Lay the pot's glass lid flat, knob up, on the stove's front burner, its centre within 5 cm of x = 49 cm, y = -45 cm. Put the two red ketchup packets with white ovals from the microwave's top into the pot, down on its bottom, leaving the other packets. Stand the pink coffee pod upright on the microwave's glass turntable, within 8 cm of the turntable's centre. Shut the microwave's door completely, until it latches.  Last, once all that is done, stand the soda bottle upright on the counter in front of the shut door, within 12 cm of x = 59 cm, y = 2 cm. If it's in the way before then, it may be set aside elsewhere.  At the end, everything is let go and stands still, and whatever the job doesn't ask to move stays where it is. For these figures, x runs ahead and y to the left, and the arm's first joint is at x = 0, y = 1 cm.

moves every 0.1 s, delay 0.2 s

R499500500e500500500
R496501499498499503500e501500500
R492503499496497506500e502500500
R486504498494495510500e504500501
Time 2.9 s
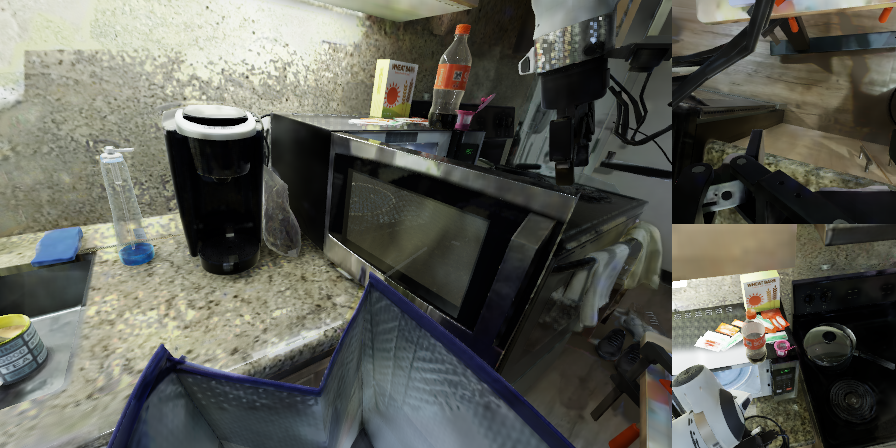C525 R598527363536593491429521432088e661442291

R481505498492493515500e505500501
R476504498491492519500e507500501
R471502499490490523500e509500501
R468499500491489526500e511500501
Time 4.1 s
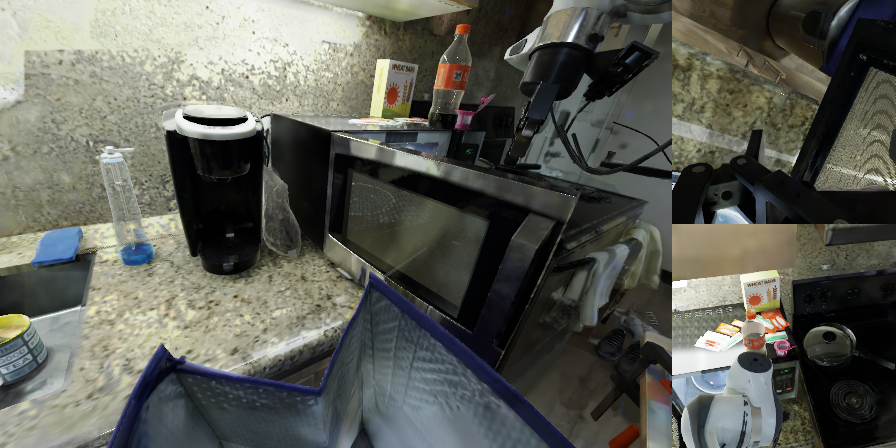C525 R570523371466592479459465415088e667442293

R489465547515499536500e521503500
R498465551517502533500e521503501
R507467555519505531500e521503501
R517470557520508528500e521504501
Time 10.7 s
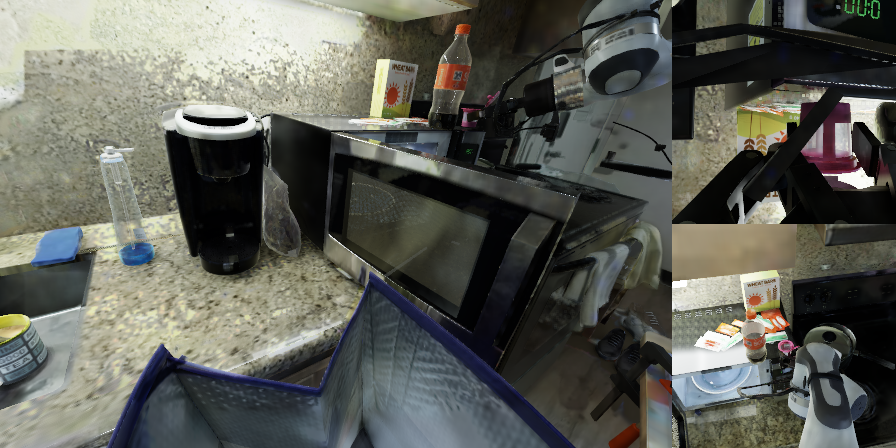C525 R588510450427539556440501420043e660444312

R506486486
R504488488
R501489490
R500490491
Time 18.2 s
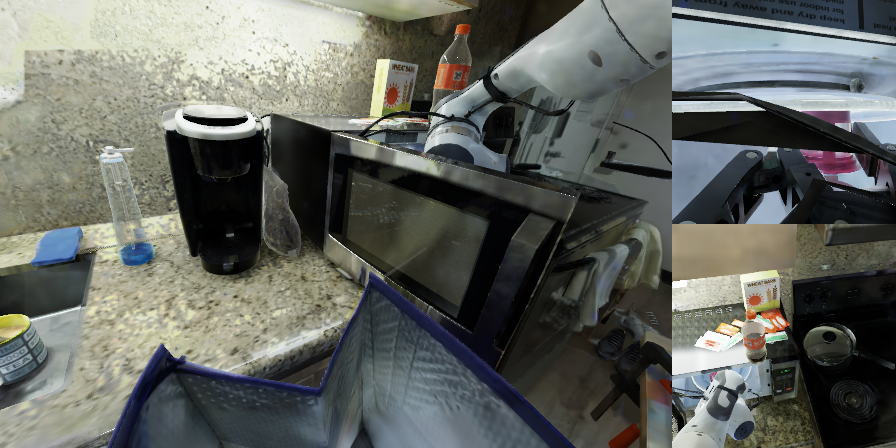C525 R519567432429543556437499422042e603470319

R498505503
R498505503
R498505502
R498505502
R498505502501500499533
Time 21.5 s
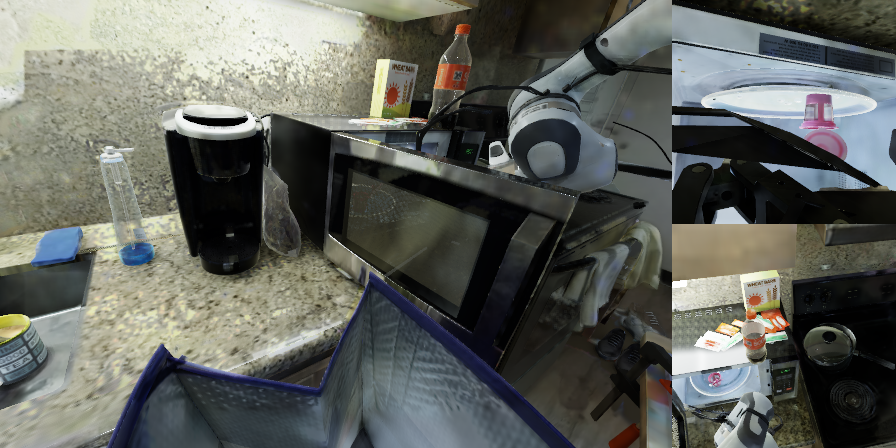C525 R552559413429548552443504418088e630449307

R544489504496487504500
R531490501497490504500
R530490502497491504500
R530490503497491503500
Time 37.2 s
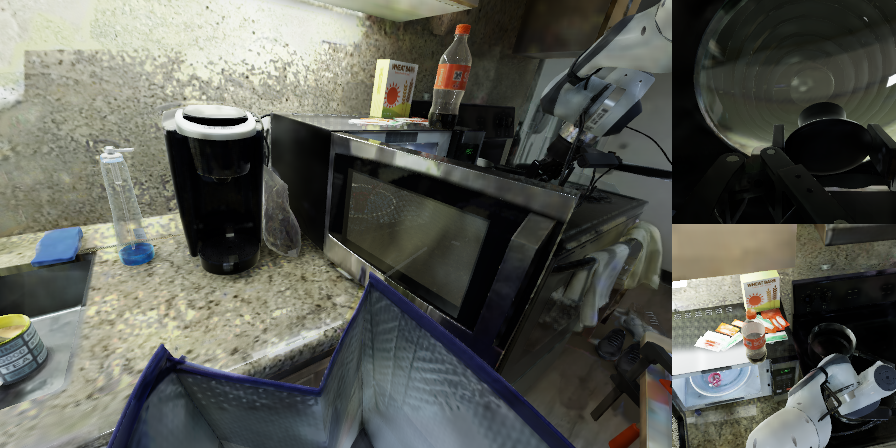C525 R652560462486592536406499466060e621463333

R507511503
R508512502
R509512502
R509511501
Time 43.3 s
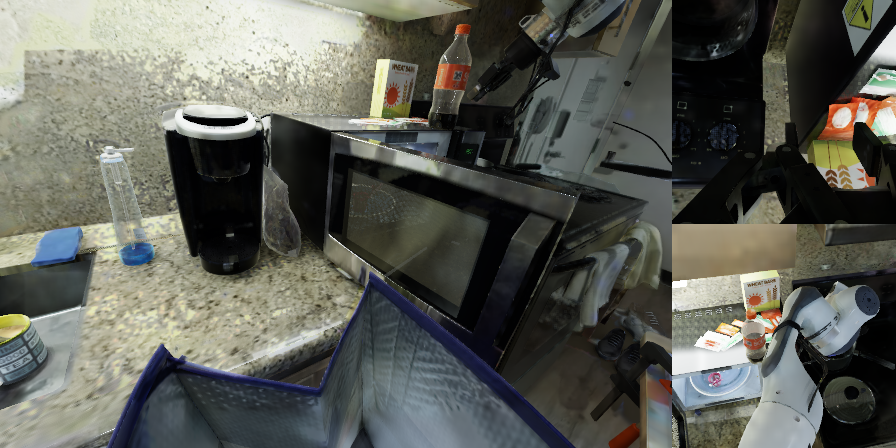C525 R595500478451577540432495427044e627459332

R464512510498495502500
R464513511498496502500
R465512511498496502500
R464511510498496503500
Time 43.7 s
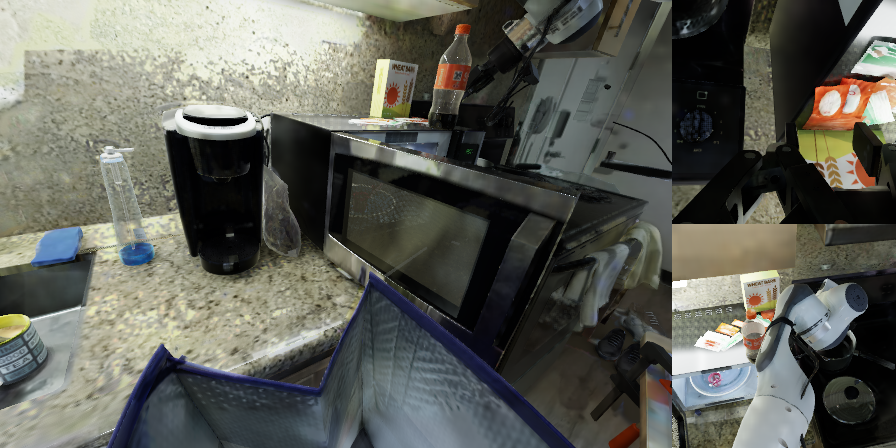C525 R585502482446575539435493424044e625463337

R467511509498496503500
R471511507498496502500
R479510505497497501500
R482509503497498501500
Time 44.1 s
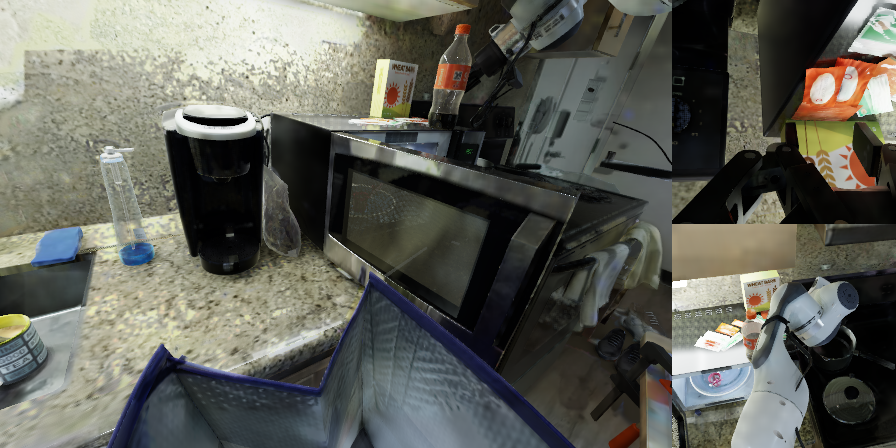C525 R576503485442572538438491422044e623467340

R483508502497498501500
R483508502497498501500
R482508501497498501500
R483508501497498501500
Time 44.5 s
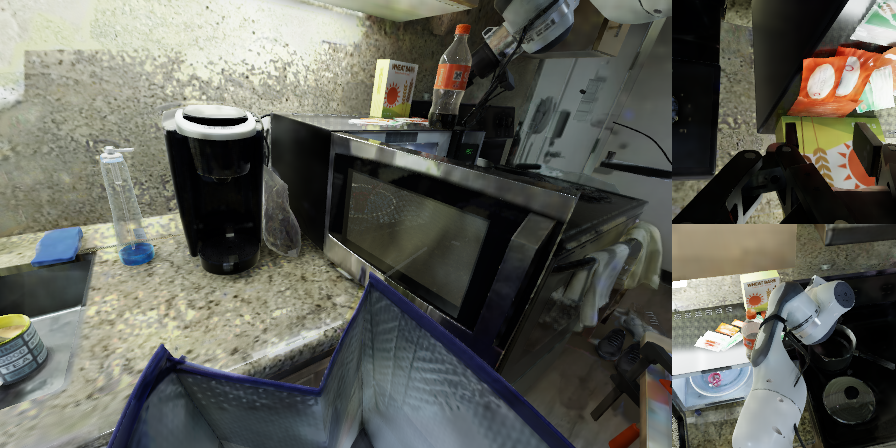C525 R573503486441571537439491421044e623470343

R483509501496498501500
R484509501496499501500
R487508500496499501500
R490508499496499500500
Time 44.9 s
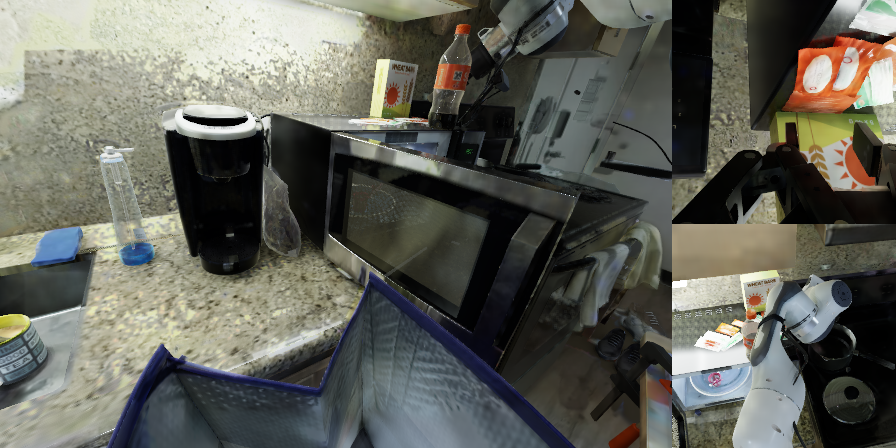C525 R570504487439571537440490420044e622471344

R491507498496500500500
R492507498496500500500
R492507497496500500500
R493507498
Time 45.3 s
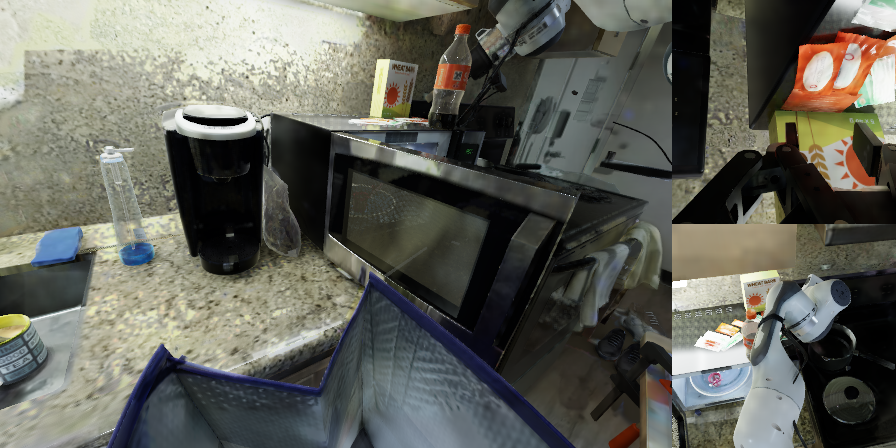C525 R569504487439571536441490420044e622472345

R496505499
R498502500
hold
hold
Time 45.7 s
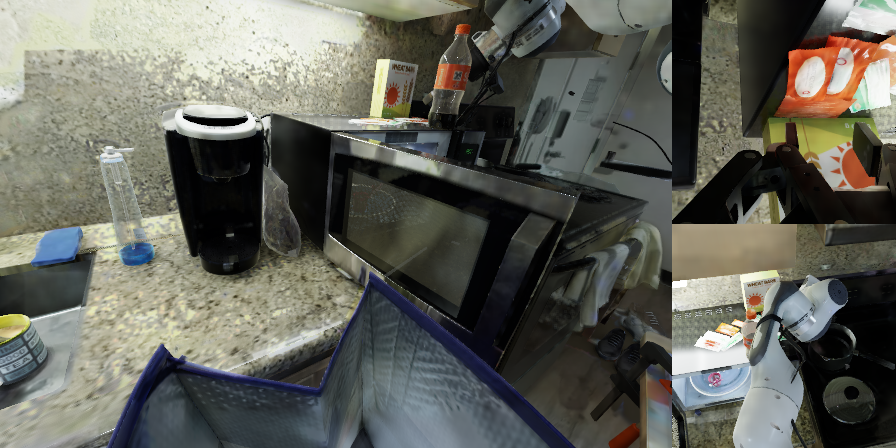C525 R567506487439572534441488420044e622473346

R501498499
hold
hold
hold
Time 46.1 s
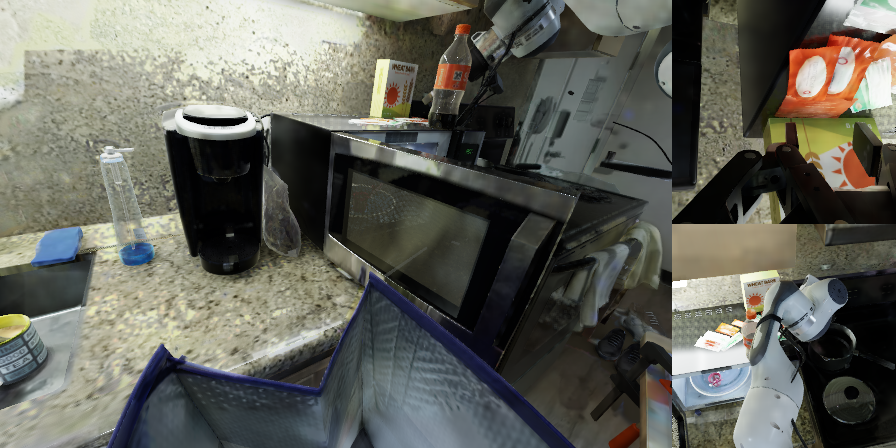C525 R567506487439572534441488421044e622474347

R500503499
R499506500
R499514500
R499520501
R499523502
R500521503
R500518504
R501512504503500500500
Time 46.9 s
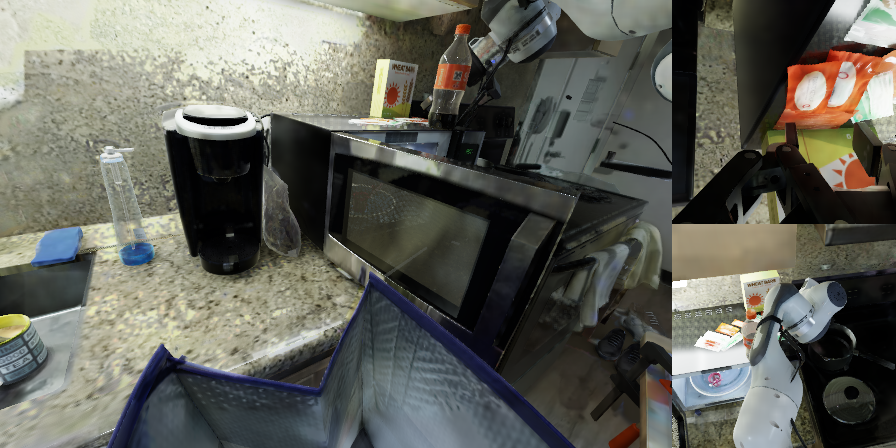C525 R567511487439572532441485421044e621475347

R501508503503500500500
R502505503503500500500
R502503503503500500500
R502503503503500500500
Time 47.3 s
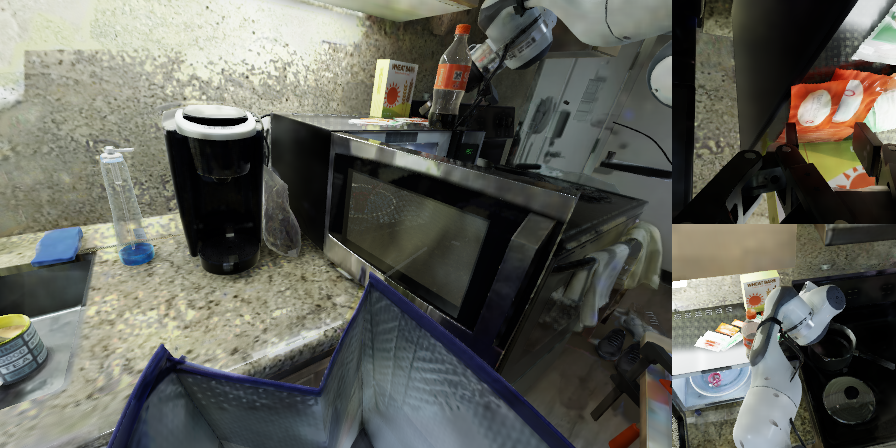C525 R566513487439572532441485421044e621475347

R501504502
R500504500
R500505499
R499506498
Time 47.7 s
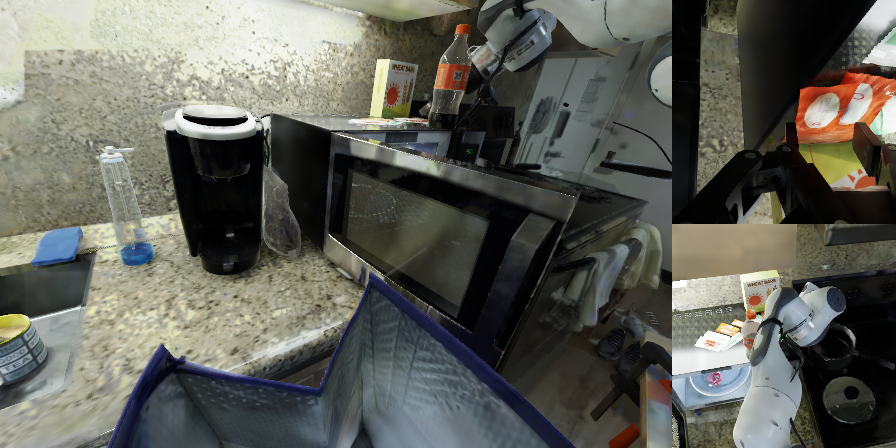C525 R567514488439572534441487421044e620476347

R499505498
R499505497
R498504497
R498503497
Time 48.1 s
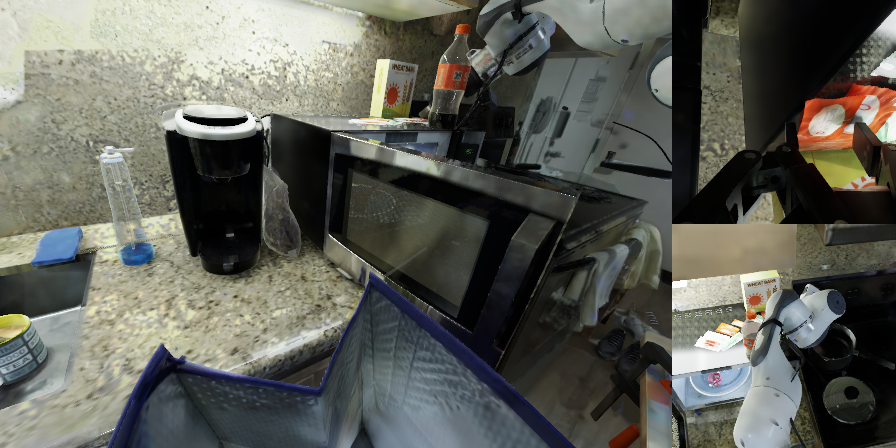C525 R567516488439571534441487420044e620476347

R498503497
R499503497
R499503497
R499503496
R499503496
R499503496
R499503496
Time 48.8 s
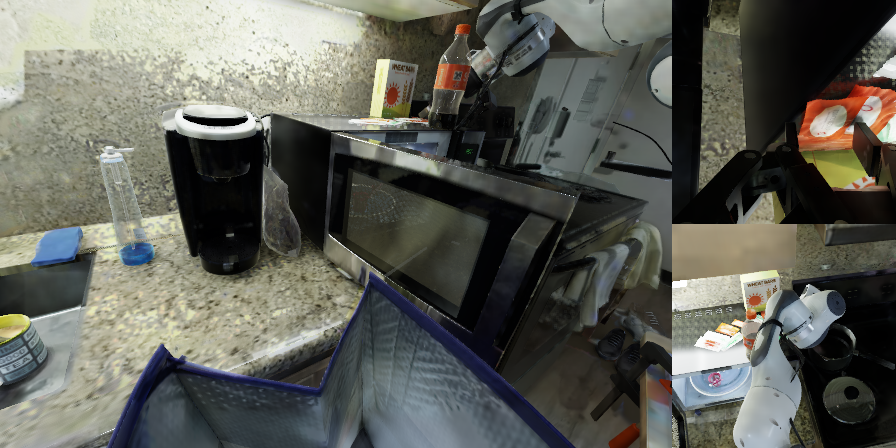C525 R567516489439571535441488420044e620476347

R499503496
R500503497
R500503497
R501503498
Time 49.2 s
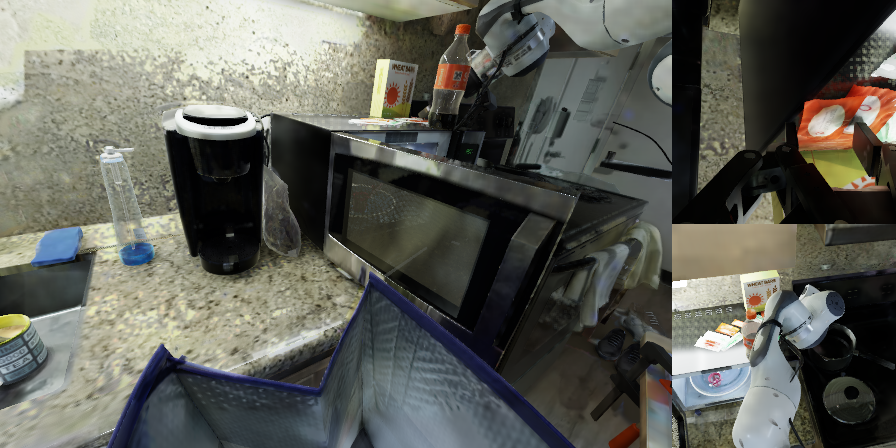C525 R567516488439571535441488420044e620475346

R502503498
R502503499
R502503499
R502503499
R502503499
R502503499
R502503499
R502503499500500499460
R502503499500500499460
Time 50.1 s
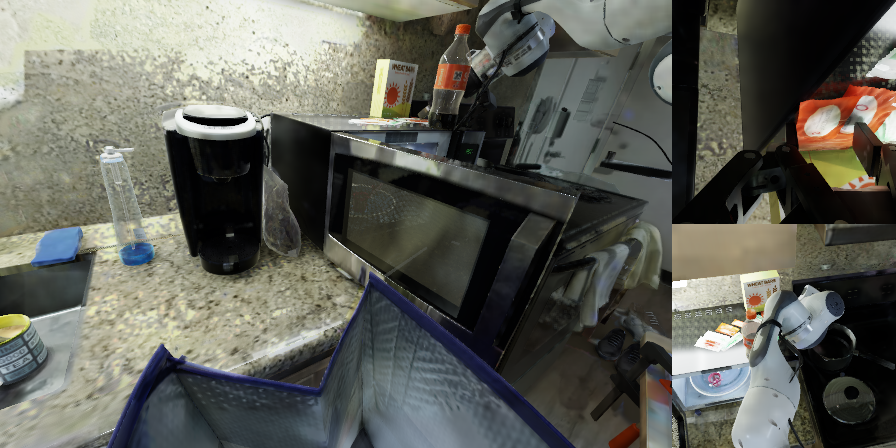C525 R566516488439571535441488420044e620475346

R501503499500500499460
R499503499499500500469
R499503499499499500473
R499503499499499500473
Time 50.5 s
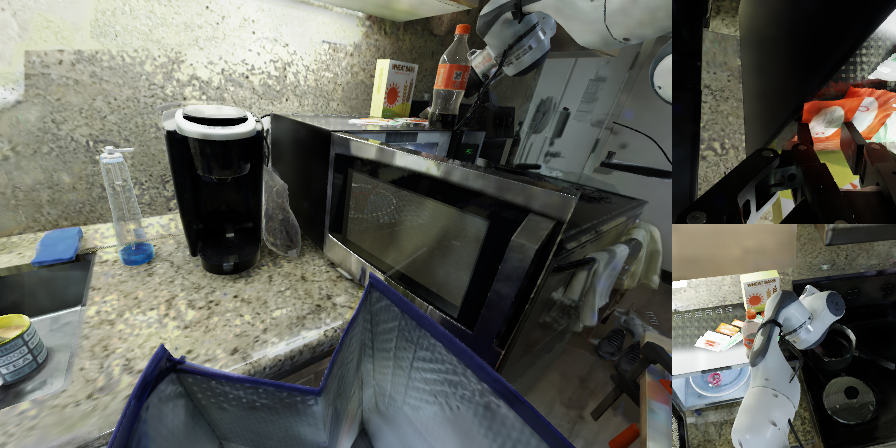C525 R567516488439571535440488421027e620475346

R499503499499499500473
R499503499
R499503499
R499503499
R499503499
R500497498
R501490498
R503474496
R506457495
R507450497
R507446498
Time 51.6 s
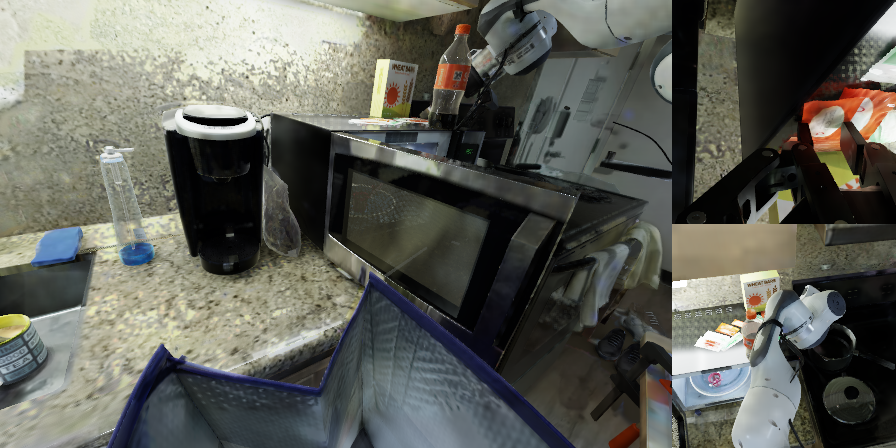C525 R568515486438572532442486420027e620474346

R504457500
R503469503
R501479504502502499490
R501483506502502498490
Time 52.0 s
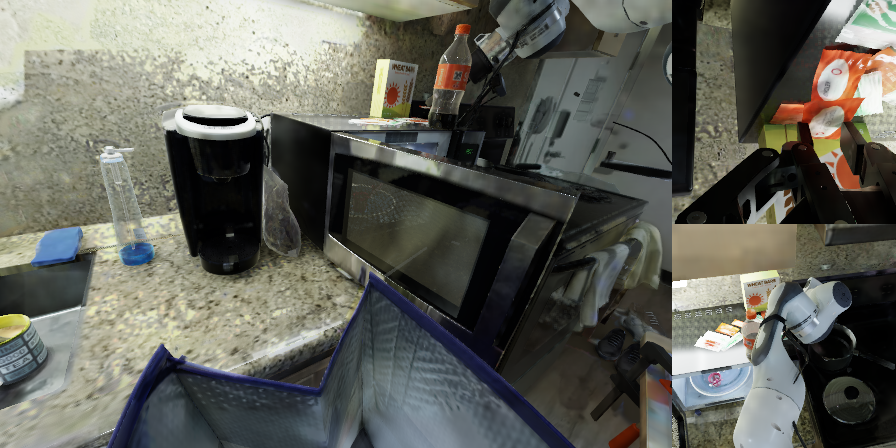C525 R569506485437571532443486419027e622472345

R501484506502502498490
R501484506502502499490
R501484506
R501488505
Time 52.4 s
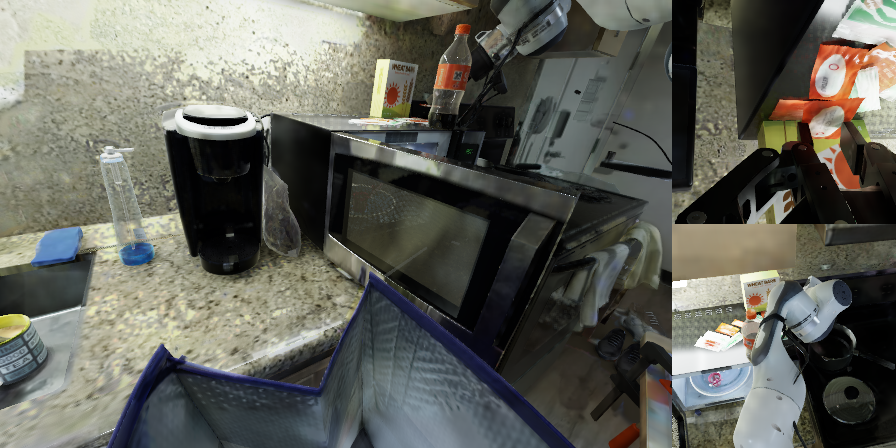C525 R569504485438572532442487420027e622472345

R502493505
R502498504
R501501502
R500502501
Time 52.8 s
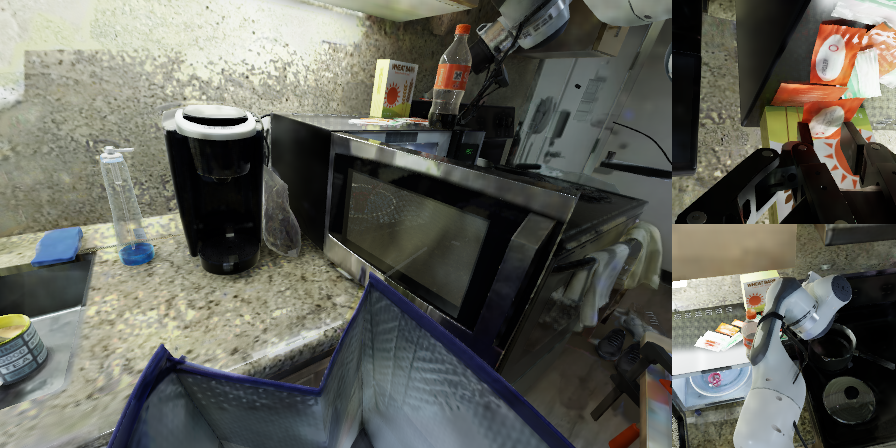C525 R569501486439571534441488420027e623472345

R498502501
R498502500
R498502500
R499502501
hold
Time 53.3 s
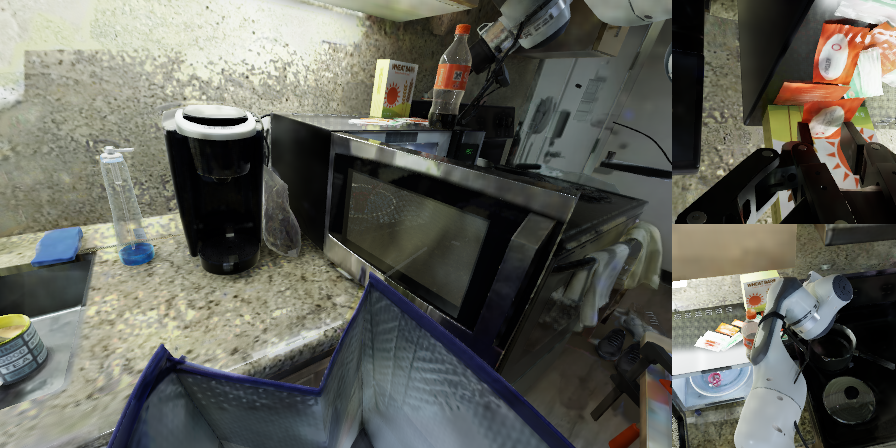C525 R569501486439571534441488420027e623472345

hold
hold
hold
hold
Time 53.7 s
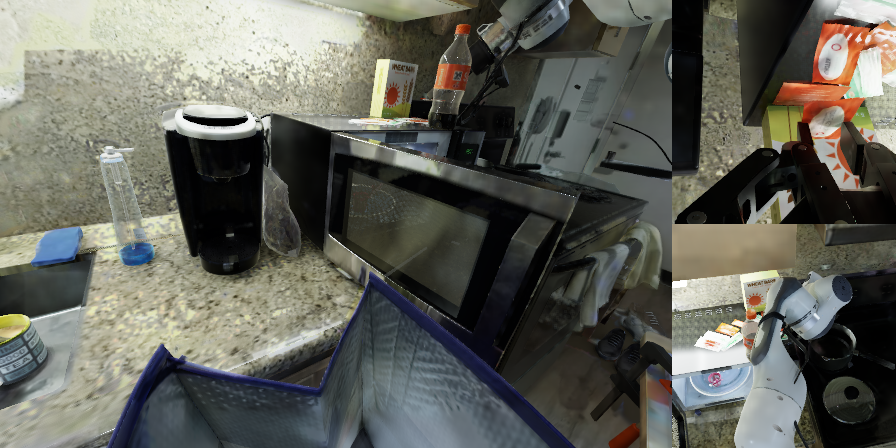C525 R569501486439571534441487420027e623472346

hold
R509509507499502497490e501505505
R535532526498507491490e506515518
R571561550497514484490e514529535
R606585569496519479490e525544550
R584568556497515484490e522539543
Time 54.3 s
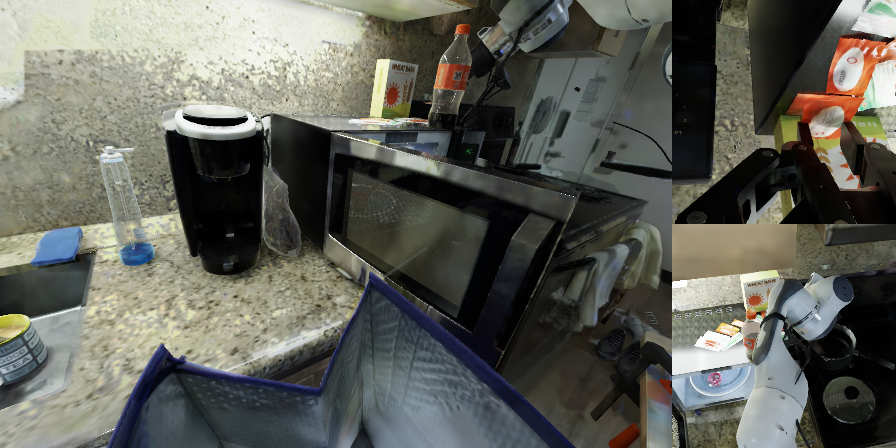C525 R577508491446576536436491424027e625475349

R593571555497516485490e528545545
R589563547497516486490e531544539
R575550538498514488490e528538532
R546530525499509493490e520528522
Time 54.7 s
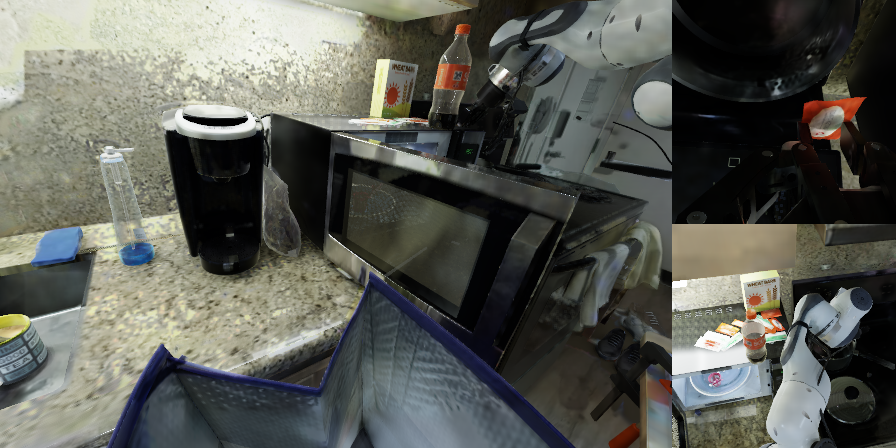C525 R609532507467585541423501436027e632484360

R518512514500504497490
R498499506
R491495502
R492496501
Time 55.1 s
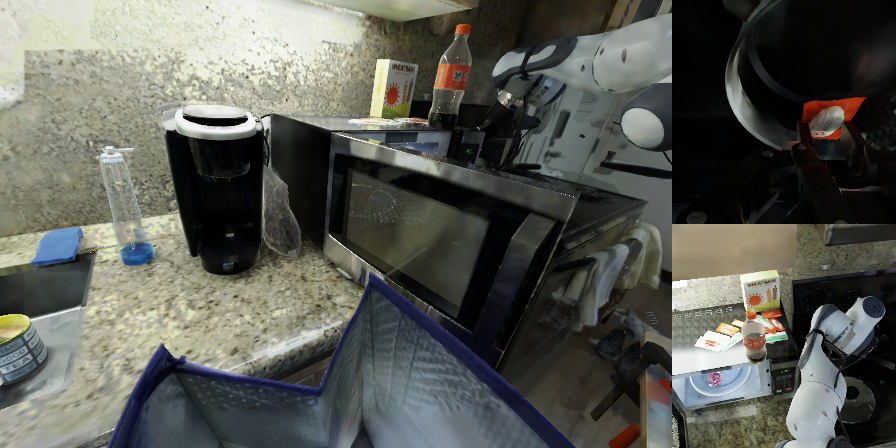C525 R623541513475587542419504442027e637490365

R495498500
R497500500
R498502499
R499502499
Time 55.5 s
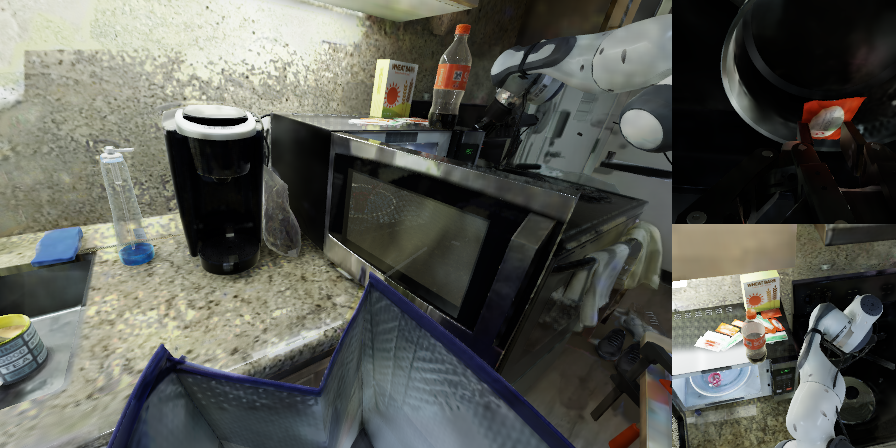C525 R621539513475587543419505442027e637491366

hold
hold
hold
R501499499
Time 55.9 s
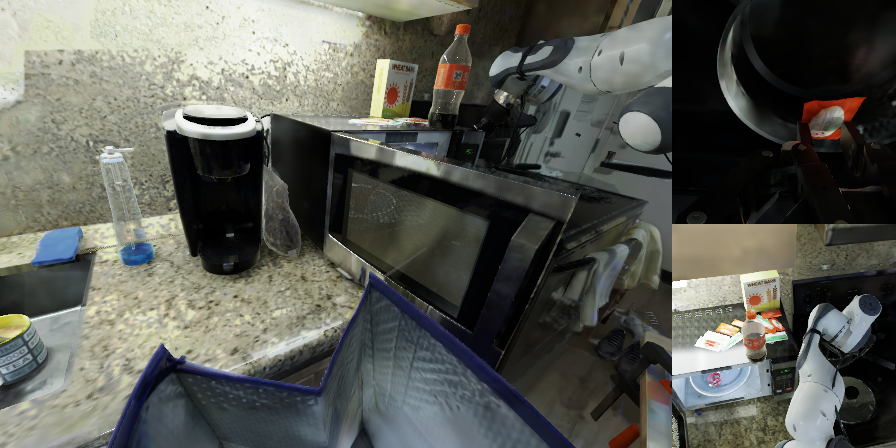C525 R621540513475587543419505442027e637491366

R501499498
R501499499
R502499499
hold
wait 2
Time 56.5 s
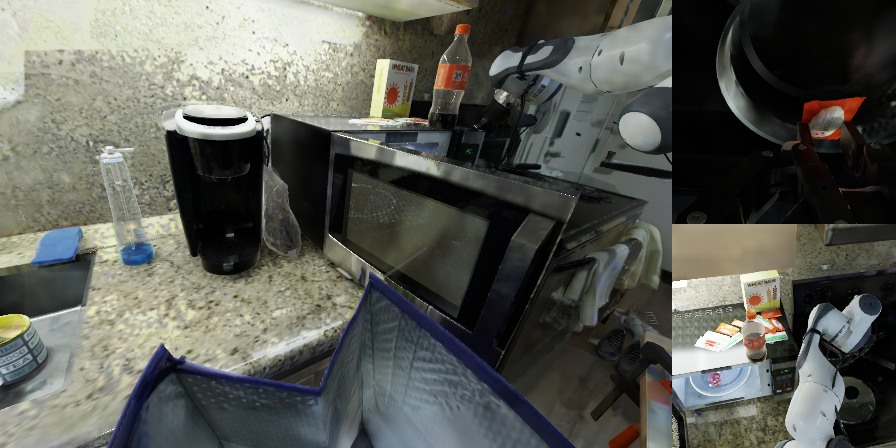C525 R621540513475587542419505442027e637491366

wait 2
R499506501
R498513502
R497527504
R495540506
R495537507
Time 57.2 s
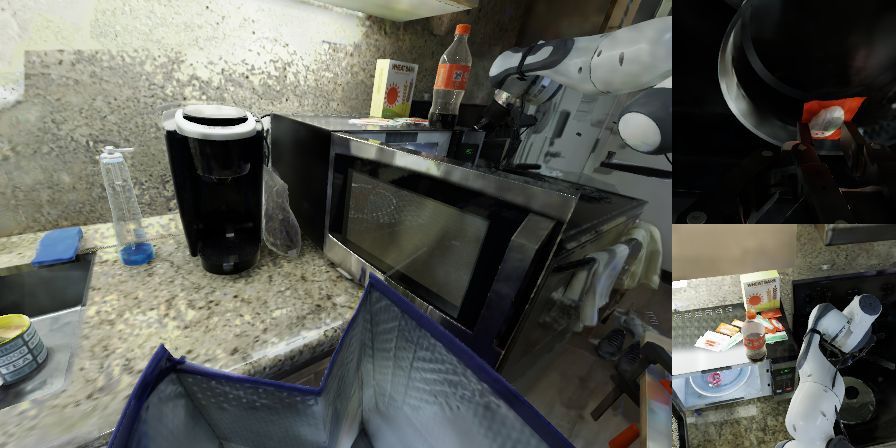C525 R621541513476588541419505442027e637493366

R493541510
R492542511503500502490
R492534511503500503490
R493534510503499503490
